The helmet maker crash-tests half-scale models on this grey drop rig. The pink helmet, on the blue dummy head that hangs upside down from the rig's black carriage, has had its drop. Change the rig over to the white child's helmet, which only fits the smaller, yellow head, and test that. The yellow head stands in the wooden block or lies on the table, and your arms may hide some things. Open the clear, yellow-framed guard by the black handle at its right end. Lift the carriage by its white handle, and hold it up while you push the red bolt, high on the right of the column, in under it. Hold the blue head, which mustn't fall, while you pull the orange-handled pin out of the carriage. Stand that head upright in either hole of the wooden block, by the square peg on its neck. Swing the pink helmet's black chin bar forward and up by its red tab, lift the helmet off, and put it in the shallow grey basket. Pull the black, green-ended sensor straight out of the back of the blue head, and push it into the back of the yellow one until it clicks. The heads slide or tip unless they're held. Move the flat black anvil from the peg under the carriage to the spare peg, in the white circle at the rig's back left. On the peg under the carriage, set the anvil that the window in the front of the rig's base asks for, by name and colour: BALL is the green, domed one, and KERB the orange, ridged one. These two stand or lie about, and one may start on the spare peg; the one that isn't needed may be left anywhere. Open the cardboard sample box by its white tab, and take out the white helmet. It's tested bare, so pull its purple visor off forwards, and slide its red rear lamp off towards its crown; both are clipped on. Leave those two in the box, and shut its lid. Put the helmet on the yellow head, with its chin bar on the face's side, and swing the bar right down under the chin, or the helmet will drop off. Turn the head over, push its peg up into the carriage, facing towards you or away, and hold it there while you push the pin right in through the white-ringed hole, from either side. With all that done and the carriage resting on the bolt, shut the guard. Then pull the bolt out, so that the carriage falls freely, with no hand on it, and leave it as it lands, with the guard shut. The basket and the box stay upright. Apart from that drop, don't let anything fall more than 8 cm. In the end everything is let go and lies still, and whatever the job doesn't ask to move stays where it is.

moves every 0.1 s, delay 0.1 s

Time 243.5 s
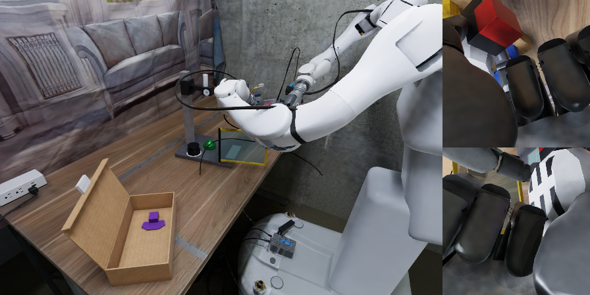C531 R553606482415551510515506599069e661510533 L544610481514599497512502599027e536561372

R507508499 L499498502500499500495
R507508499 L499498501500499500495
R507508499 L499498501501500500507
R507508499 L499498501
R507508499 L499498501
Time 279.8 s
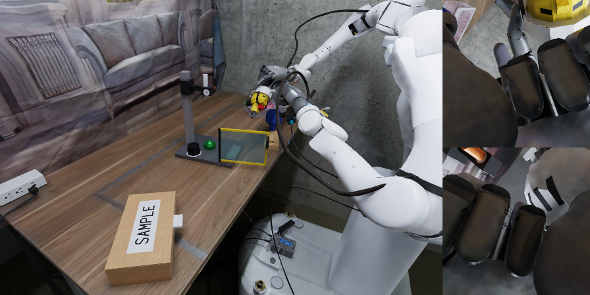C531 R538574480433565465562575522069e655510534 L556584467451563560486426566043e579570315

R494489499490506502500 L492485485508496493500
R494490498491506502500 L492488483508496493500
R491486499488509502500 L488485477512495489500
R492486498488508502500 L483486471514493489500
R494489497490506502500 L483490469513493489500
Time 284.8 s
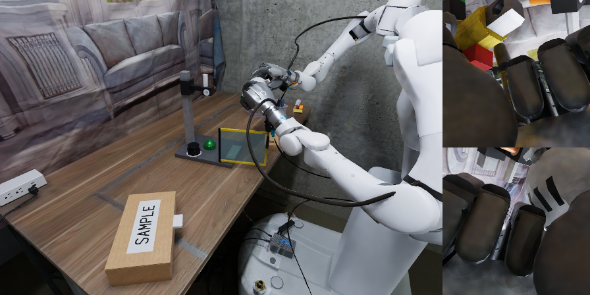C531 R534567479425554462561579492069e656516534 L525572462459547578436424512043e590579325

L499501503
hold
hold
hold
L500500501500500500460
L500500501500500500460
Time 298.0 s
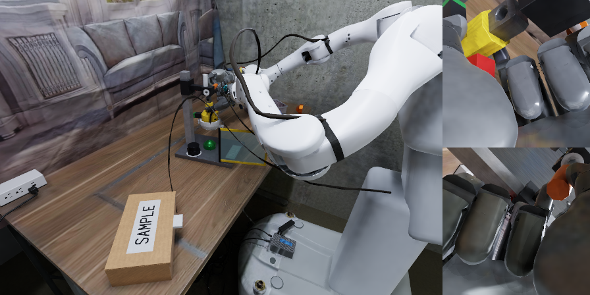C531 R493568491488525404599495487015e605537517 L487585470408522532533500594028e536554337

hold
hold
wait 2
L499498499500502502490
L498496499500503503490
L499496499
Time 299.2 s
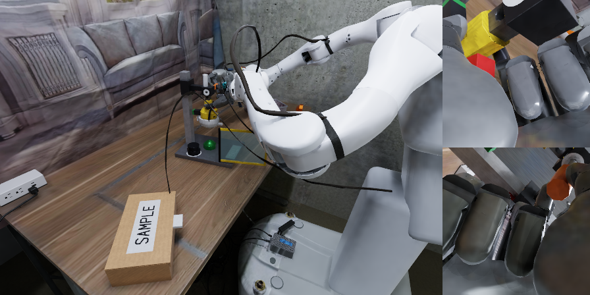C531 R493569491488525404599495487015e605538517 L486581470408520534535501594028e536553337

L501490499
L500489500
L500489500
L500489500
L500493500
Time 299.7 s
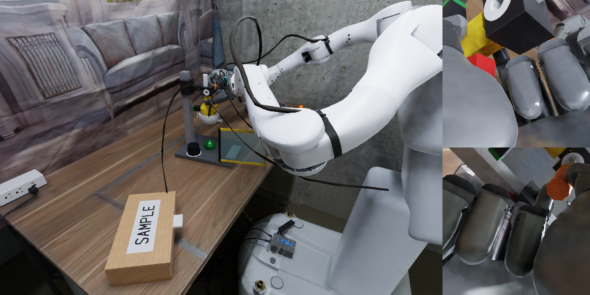C531 R493568491488525404599495487015e605538517 L486577470408520534535501594028e535551337

L500497500
hold
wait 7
R499501500
hold
R498500497
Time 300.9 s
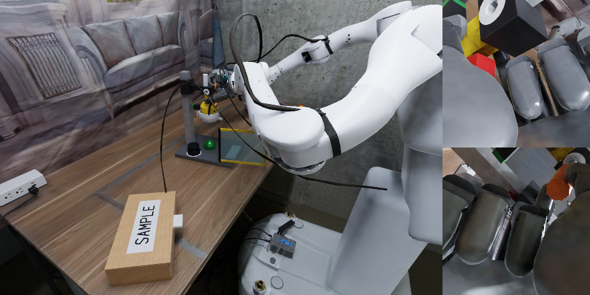C531 R493568491488525404599495486015e605537517 L486576470408519535535501594028e534551337

R499501494
R498501491
R498501492
R498502490
R497502487
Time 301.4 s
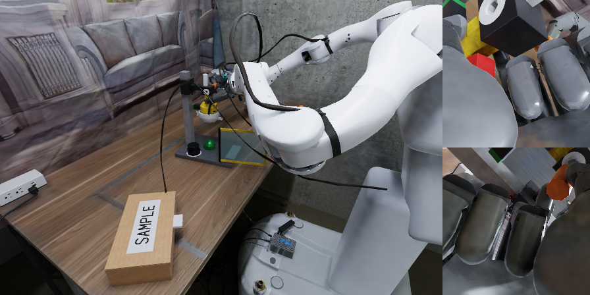C531 R492568488488525404599495486015e605537517 L486576470408519535535501594028e534551337

R497502486
R497502489
R498502491
R499502494
R499502493
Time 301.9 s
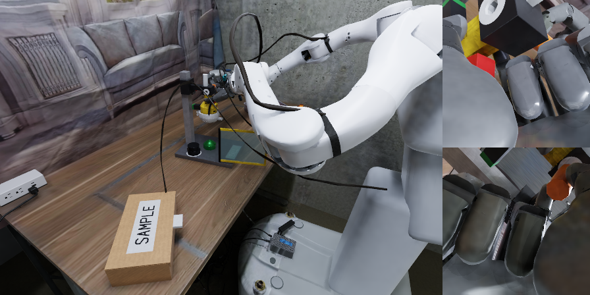C531 R490568484488525404599495486015e605536518 L486576470408520535535501594028e534551337

R498502492
R497502490
R498502490
R498502491
R498502491
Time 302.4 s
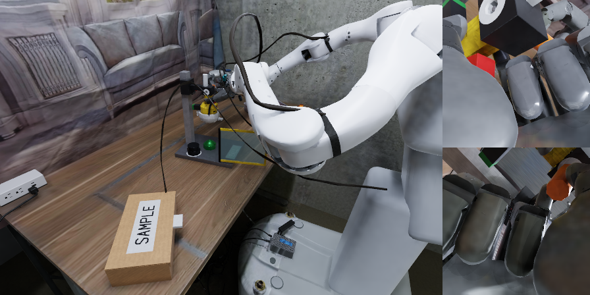C531 R490568483487525404599496486015e605535518 L486576470408520535535501594028e534551337

R498502491
R498502491
R498502491
R498502491
R498502491
R498502491
R498502491
R498502491
R498502491
R498502491
R498502491
R498501491
R497500491
R496500489
R496500486
R496500487
R497501487
R498501488
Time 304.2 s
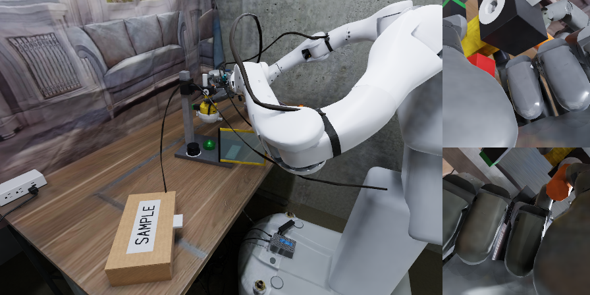C531 R490568483487526404599495485015e605535518 L486576470408519534535501594028e534551337

R498501488
R498500488
R498500488
R498501488
R498501488
R498501488
R498500488
R498500488
R498501488
R498501488
R498500488
R498500488
R498501488 L501500500500500500525
R498501488 L501500500500500500525
R498500488 L501500500500500500518
R498500488 L500510496
R498500488 L500513495
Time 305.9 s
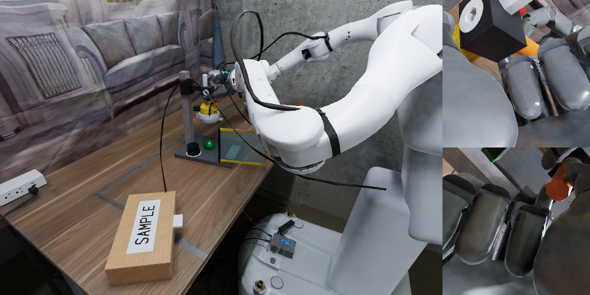C531 R490568483487526404599495485015e605535518 L486573471408518535536499593046e534551337

R498500488 L500511496
R498500488 L499508497
R498500488 L499505498
R498500488 L499503499
R498500488 L510500495
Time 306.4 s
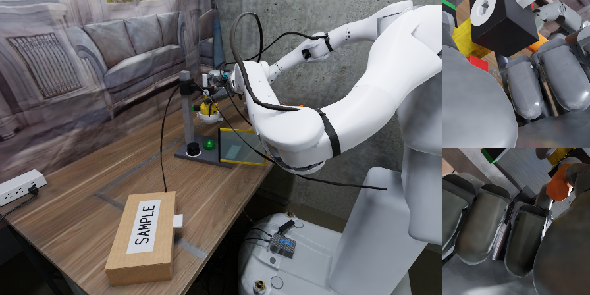C531 R490568483487526404599495485015e605535518 L486575470408519535535500594046e535551336

R498500488 L518498492
R498500488 L521496493
R498500488 L511497496
R498500488 L509497496
R498500488 L509497495
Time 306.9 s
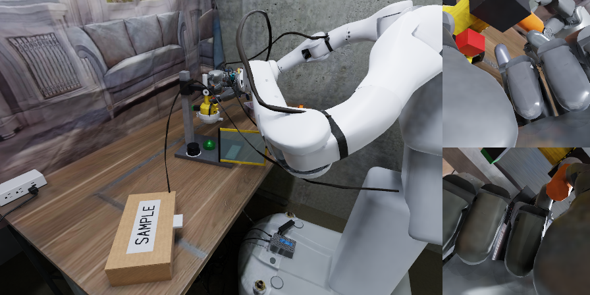C531 R490568483487526404599495485015e605535518 L493574467408519534535500594046e536551334

R498500488 L510497496
R498500488 L508498496
R498500488 L508498497
R498500488 L507498497
R498500488 L507498497
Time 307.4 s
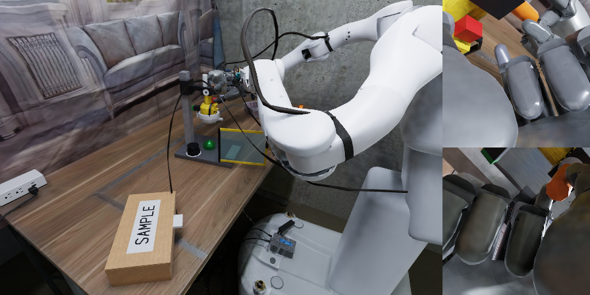C531 R490568483487526404599495485015e605535518 L498573466408519535535500594046e537550332

R498500488 L506498497
R498500488 L504499498
R498500488
R498500488
R498500488
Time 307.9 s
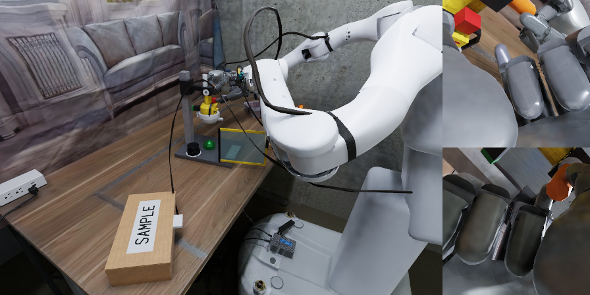C531 R490568483487526404599495485015e605535518 L499573465408519534535501594046e537550331

R498500488
R498500488
R498500488
R498500488
R498500488
R498500488
R498500488
R498500488
R498500488
R499500488
R501501489
R501501489
R502501489
R501501488
R501501488
R501501488
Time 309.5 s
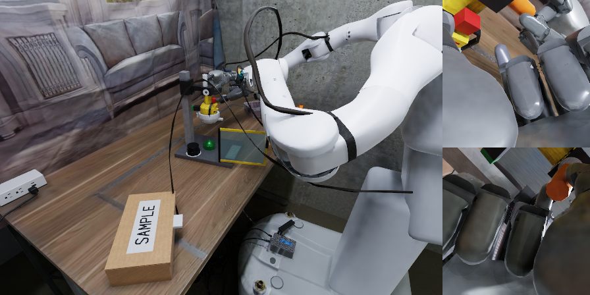C531 R490568483486525404599495484015e605535518 L499573465408519534535501594046e537550331

R501501488
R501501488
R501501488
R501501488
R501501488
R501501488
R501501488
R501501488
R501501488
R501501488
R501501488
R501501488
R502501494
R504501500
R503501499
R504501501
R504501503
R504501502
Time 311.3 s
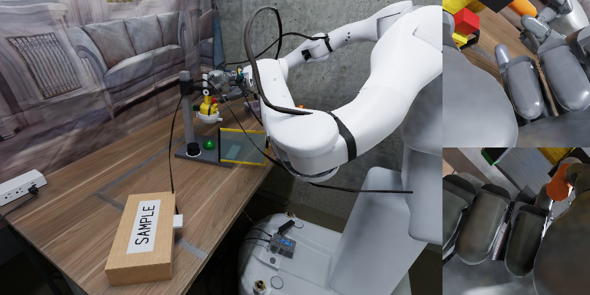C531 R490568485487525404599494486015e605535518 L499573465408519534535501594046e537550331

R503501500
R502501495
R501501493
R501501490
R500501489
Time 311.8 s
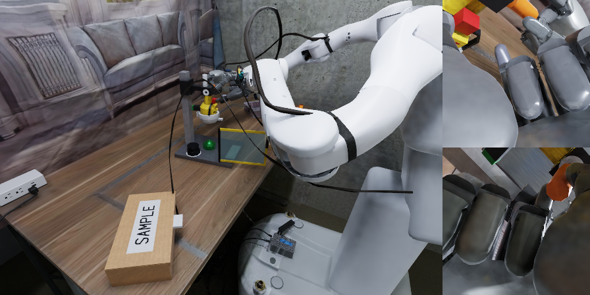C531 R490568484487525404599495485015e605536518 L499573465408519534535501594046e537550331

R501501491
R501501491
R500501489
R501501490
R501501491
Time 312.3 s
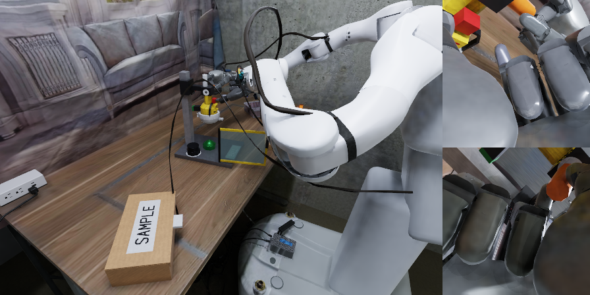C531 R490568483486525404599495485015e605535518 L499573465408519534535501594046e537550331

R501501491
R501502491
R501502491
R501501491
R501501491
R501502491
R501501491
R501501491
R501502491
R501502491
R501501491
R501501491
R501501495500499499520
R501501500500499499520
R501501500500498500514
hold
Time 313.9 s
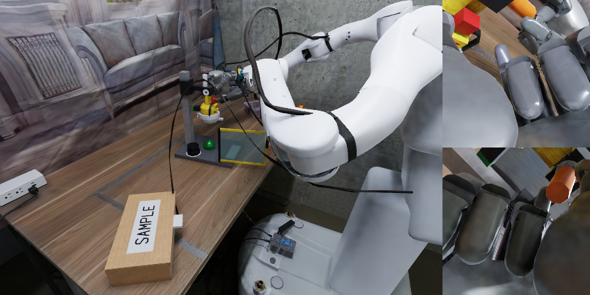C531 R490568483488525404599494486029e605535518 L499573465408519534535501594046e537550331

R501501503
R503501506
R504500509
R504501509
R503501509
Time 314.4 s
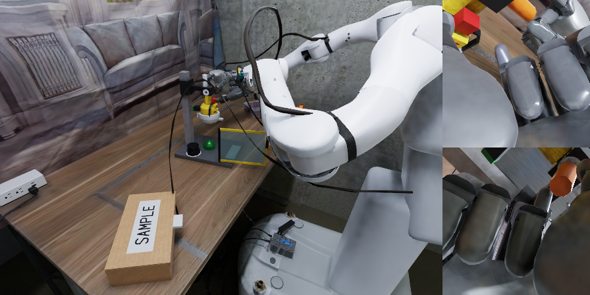C531 R491568486488525404599495487030e605536517 L499573465408519534535501594047e537550331

R502501508
R502500507
R503500506
R503501506
R502501504
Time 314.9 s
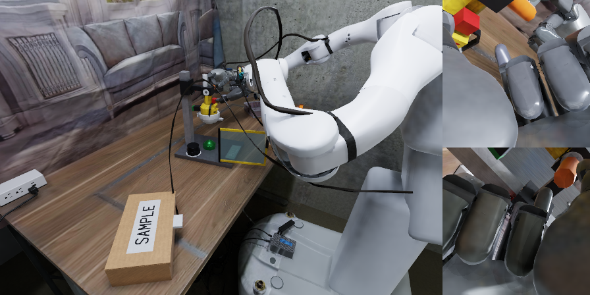C531 R492568490488525404599495487030e605537517 L499573465408519534535501594047e537550331

hold
hold
hold
hold
R502500499499500500469
R504499498499500500469
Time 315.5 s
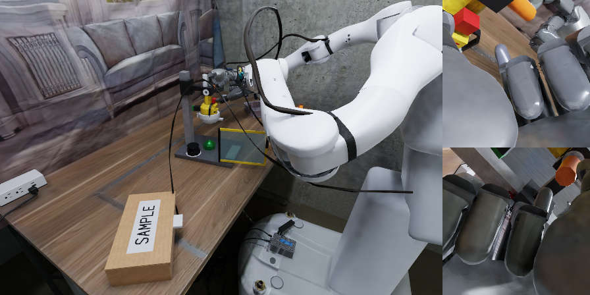C531 R493568490488525404599495486008e605537518 L499573465408519534535501594047e537550331

R505499498500500500495
R504499497
R501499495
R499500494
R498501493
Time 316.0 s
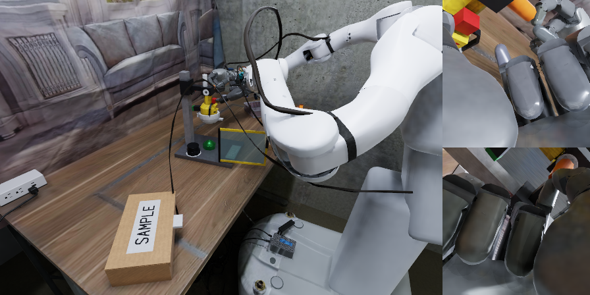C531 R494568489488524404599495486000e607536519 L499573465408519534535501594047e537550331

R497501493
R498501492
R498500491
R498500492
R499501492
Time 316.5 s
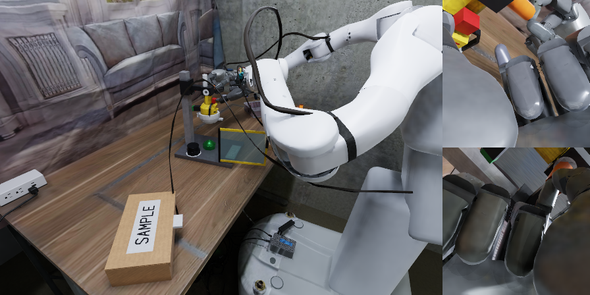C531 R492567486487524404599495486000e607535519 L499573465408519534535501594047e537550331

R499501494
R500501497
R500501498
R500501498
R500501498
R500501497
R500501497
R500501498
R500501498
R500500498
R500500498
R500501498
R500501498
R504500508500500500540 L503500488500502497500
R507500519500500500540 L506501475500503495500
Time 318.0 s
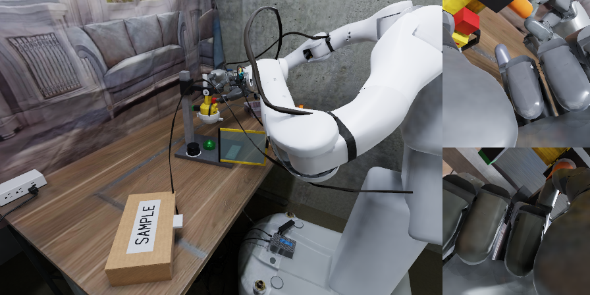C531 R493568486488525404599495486013e607534520 L500573464409521536537500593047e538547328

R505498521504501500526 L506501466500502495500
R502497518508502500500 L508502464499502495500
R501494517509502499500 L508502464499503495500
R499494513510502499500 L509503464499503495500
R496494510511502499500 L510506464498502494500e526462473
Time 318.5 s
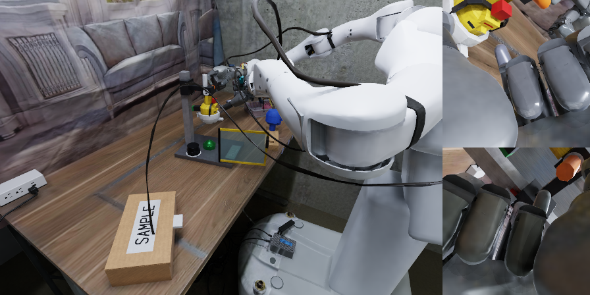C531 R494567494486536408598495483037e610529523 L504574447414530540541496591047e546534312

R495493510511502500500 L513508464498503494500e535497476
R493493512511503500500 L515510463499502492500e543530476
R491495515511503499500 L516513458499501491500e549541477
R490495515512503499500 L515514456499500491500e549537479
R494496510507502500500 L507508474500499495500
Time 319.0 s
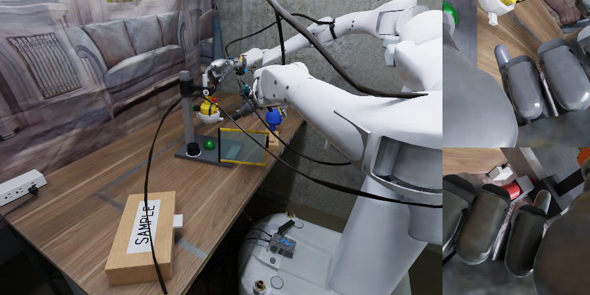C531 R490565500483554418598498478037e610520526 L512580431420542543545494589047e561535302

R492496510506501500500 L510509484500500495500
R487500514509502500500 L517517483499502493500
R483498518511503500500 L521523479499502492500
R484497516509503500500 L517528483499501491500
R487498513507502500500 L514533488499501490500
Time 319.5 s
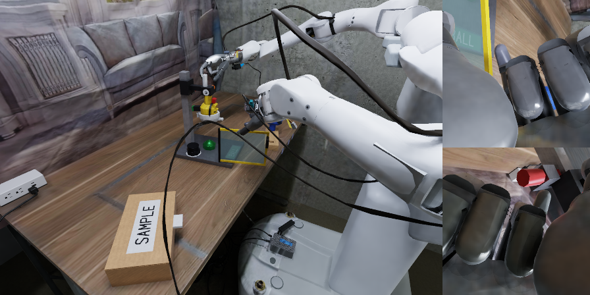C531 R485564505481565426597501475037e608516525 L520588422426550545546490588047e571540299

R488500511507502500500 L511536490499501490500
R493500508504501500500 L511533504499499491500
R497499504 L510528519499498492500
R499500502 L507515517500499495500
L506506521500494498500e493516510
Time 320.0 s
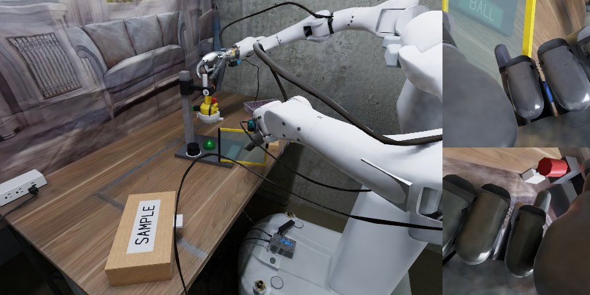C531 R482564508480569431597502474037e605515524 L525601425433561543544485589047e569544301

L507501531500487500500e495525514
L512498532501490500500
L509497534502490499500
L502498537501486499500
L504497532502490500500
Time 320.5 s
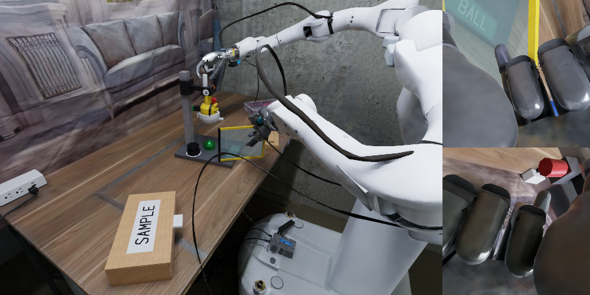C531 R482564508480569430597502474037e605515523 L525603438425561525521487597047e566555309

L502496533502490500500
L494498535501486499500
L497497530502490499500
L493498528502490500500
L487500525500488500500
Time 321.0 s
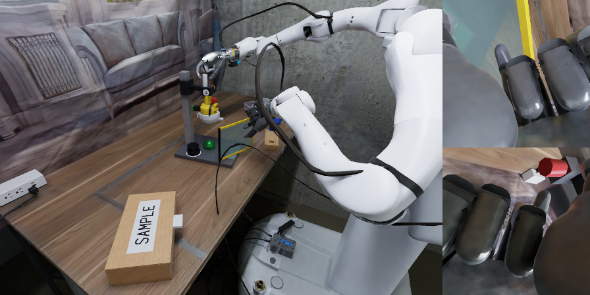C531 R482564508480569430597502474037e605515523 L522602451421560509501486599047e565571326

L489499525501489499500
L490499521501492499500
L491500516501493499500
L490499512501493500500
L494499509500495500500
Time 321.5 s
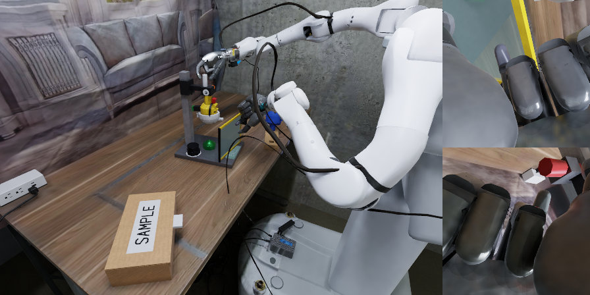C531 R482564508480569430597502474037e605515523 L516602459420560497485485598047e565579339

L495500507500497499500
L495500507501498499500
L494500506500497500500
L495500505
L495500505500498500500
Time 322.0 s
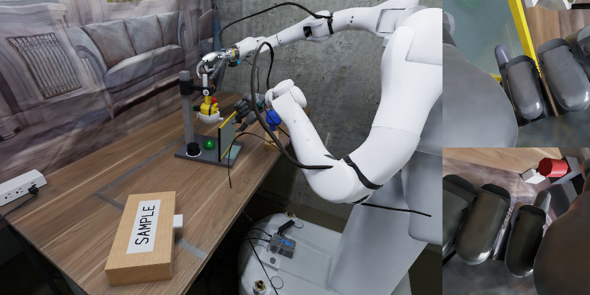C531 R482564508480569430597502474037e605515523 L513602462421560493480485597047e565580344

L494500505501497500500
L496500504
L497500503
L497500502
L497499501
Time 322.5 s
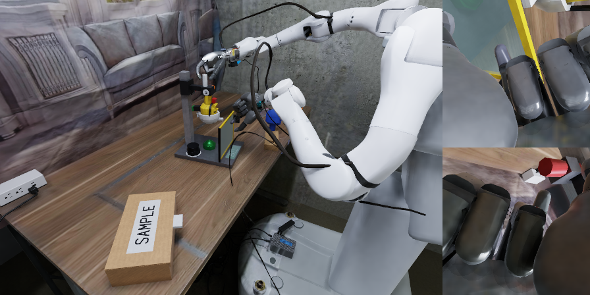C531 R482564508480569430597502474037e604515523 L513602463421561491478485596047e566581346

L497499501
L497499501
L497499501
L497499501
L497499501
L497499501
L497499501
L497499501
L497499501
L497499501
R489504496501503499500 L506494498
R478508493501506498500 L515490495
R484506491501503498500 L514491497
R489508491501502499500 L514494498
R489510494 L514494497
R490512491500502499500 L515494498
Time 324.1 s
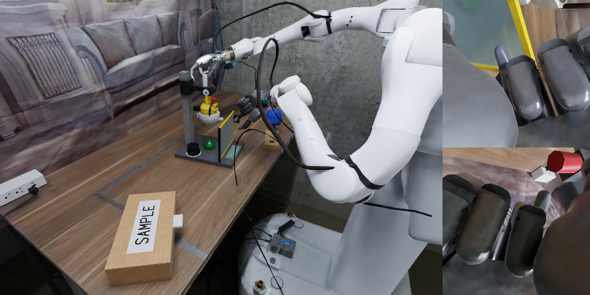C531 R474567504477570433595501469037e601515521 L518598460421560490477485596047e567582345

R492512493 L513495499
R496507497 L509497500
R497505496 L505499501
R497505497 L503500501
R498506495 L502500501
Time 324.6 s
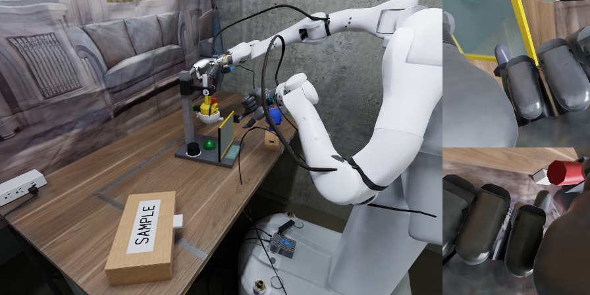C531 R471571501476570432595500467037e599517519 L521597460421560491477485596047e569582345

R499507496 L502500501
R498507496 L502500501
R499507495
R499505498
R500502500
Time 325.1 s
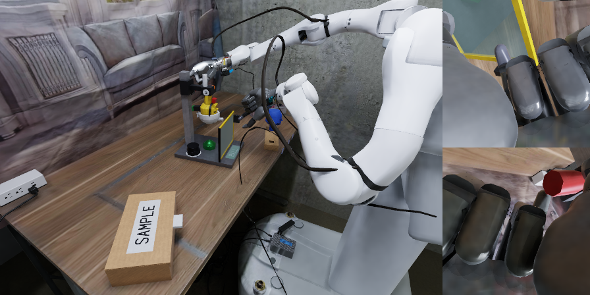C531 R470573499476570432594501467037e598518518 L521596460421560491477485596047e569582345

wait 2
R500501502
R500501502
R500501502
R500501502
hold
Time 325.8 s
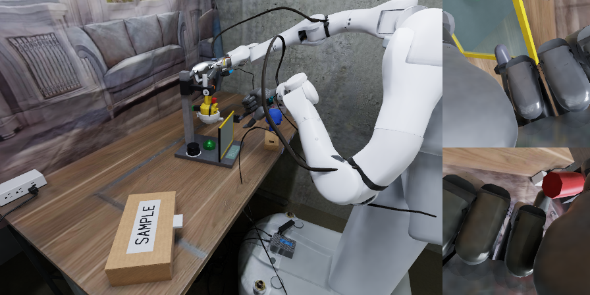C531 R470573499476570433594500467037e598518518 L521597460421560491477485596047e569582345

hold
hold
R500501501501501499461
R500501500501501499461
R501499500500500500486
R501499500500499500486
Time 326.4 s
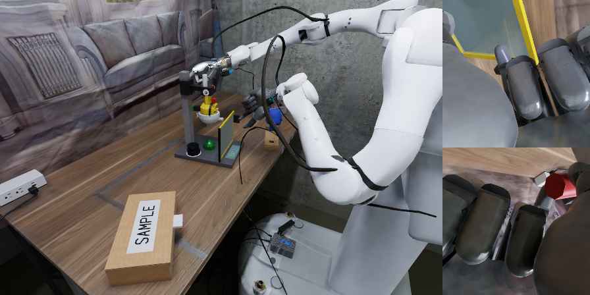C531 R470574500476571433594500466017e598517518 L521597460421560491477485596047e569582345

R501499500500499500486
hold
hold
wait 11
R501499502
R502499505
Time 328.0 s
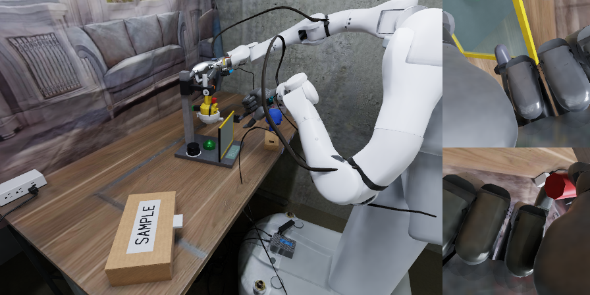C531 R471574500476571433594500467017e598518518 L521597460421560491477485596047e569582345

R503499507
R503499507
R503499508
R503499507
R503499507
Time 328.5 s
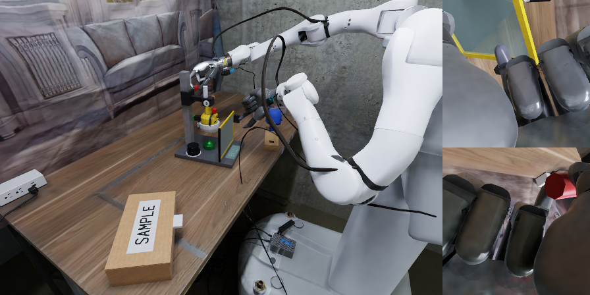C531 R471574503477570433594500467017e598519518 L521597460421560491477485596047e569582345

R503500506
R502500506
R501499505
R501499505
R501500505
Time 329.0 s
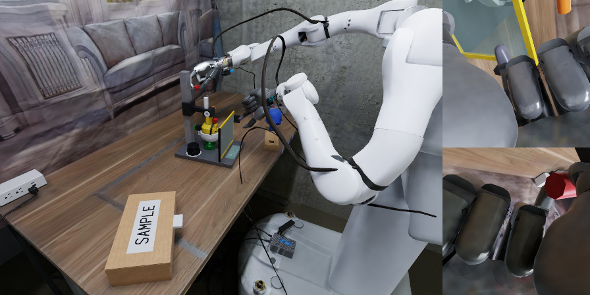C531 R472574503477570433595500467017e598519518 L521597460421560491477485596047e569582345

R501500505
R501499505
R501499505
R501500505
R501500505
R501499505
R501499505
R501500505
R501500505
R501499505
R501499505500501500526
R501500505500501500526
R501499505500501500519
R500499503
R499499503
R499499502
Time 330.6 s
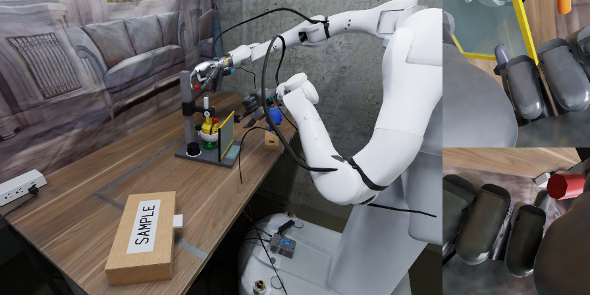C531 R472574504477570433594500467037e599519518 L521597460421560491477485596047e569582345

R499499502
hold
R499499503
R501493509
R503488514
R505481519
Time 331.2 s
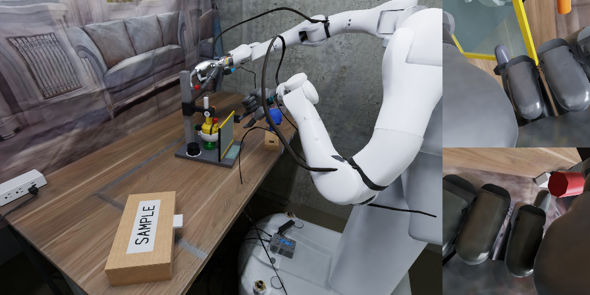C531 R473572506477570433594499467037e600518519 L521597460421560491477485596047e569582345

R505475522
R505476521
R504479518
R502488509
R499494504
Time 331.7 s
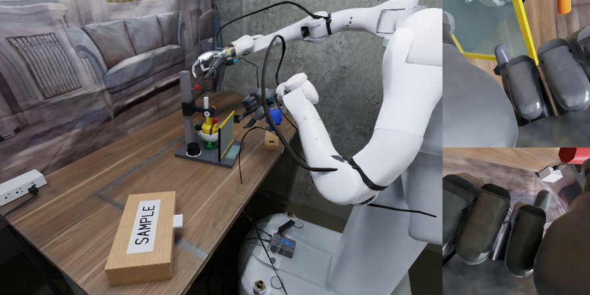C531 R476564514477570433594500467037e602515521 L521597460421560491477485596047e569582345

hold
hold
hold
hold
hold
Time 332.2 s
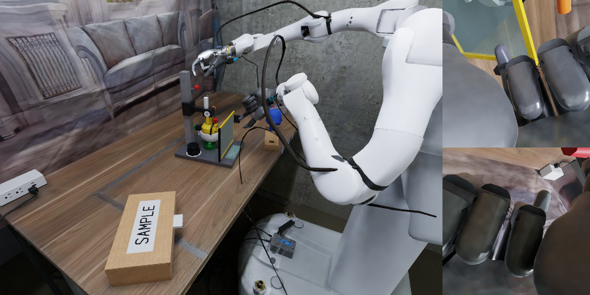C531 R476563515476570433594500467037e602515521 L521597460421560491477485596047e569582345

hold
hold
hold
hold
hold
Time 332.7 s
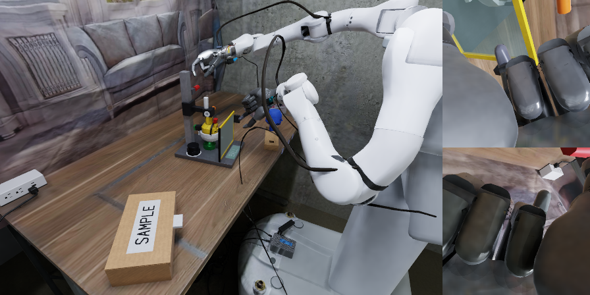C531 R476563515476570433594500467037e602515521 L521597460421560491477485596047e569582345

hold
hold
hold
hold
hold
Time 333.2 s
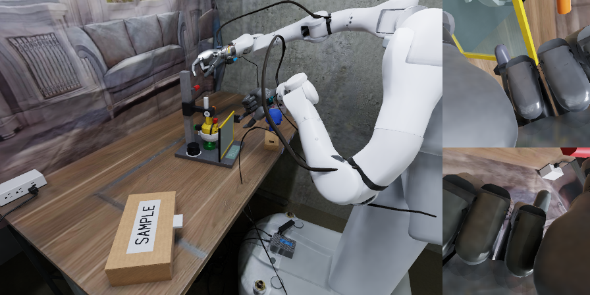C531 R476563515476570433594500467037e602515521 L521597460421560491477485596047e569582345

hold
hold
